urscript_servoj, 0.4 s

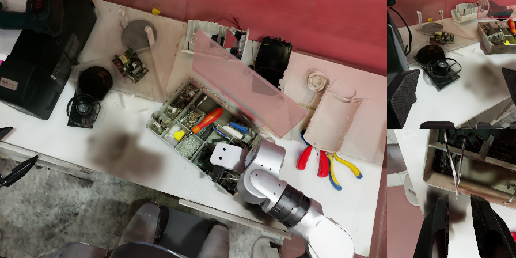R joints -104 -56 77 -16 26 78 82, 246 -111 74, -10 2 -99, 99 -12 -10, 19. L joints 33 56 80 -1 -45 36 -83, 165 355 163, 85 -43 -28, -45 -89 2, 82. Camera 156 -17 760, 23 7 -97, 30 -96 0
servoj([-1.8155, -0.9798, 1.3518, -0.2876, 0.4500, 1.3675, 1.4325]) # right
rq_move(196) # right
servoj([0.5703, 0.9814, 1.3984, -0.0195, -0.7902, 0.6321, -1.4425]) # left
rq_move(0) # left

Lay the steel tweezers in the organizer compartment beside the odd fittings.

servoj([-1.8440, -0.9762, 1.3740, -0.2787, 0.4829, 1.3569, 1.4156]) # right
rq_move(198) # right
